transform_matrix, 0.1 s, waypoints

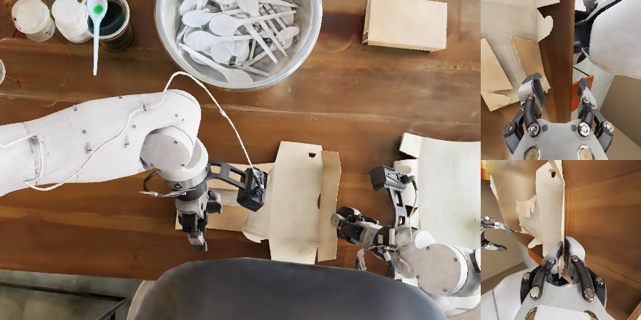R 259 -159 31, 32 62 -72, -1 -76 -66, 2. L 219 80 80, -54 -20 -82, -84 4 54, 65. Camera 193 13 1047, 16 1 -99, 9 -100 0
right matrix: 0.948 -0.006 0.317 0.259 -0.212 -0.755 0.620 -0.159 0.236 -0.655 -0.718 0.031; gripper: 0.002
left matrix: 0.078 -0.840 -0.538 0.219 -0.979 0.036 -0.199 0.080 0.187 0.542 -0.819 0.080; gripper: 0.065

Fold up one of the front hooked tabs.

right matrix: 0.951 -0.005 0.311 0.258 -0.207 -0.754 0.624 -0.158 0.231 -0.657 -0.717 0.031; gripper: 0.000
left matrix: 0.076 -0.840 -0.537 0.227 -0.980 0.036 -0.195 0.119 0.183 0.541 -0.821 0.080; gripper: 0.066
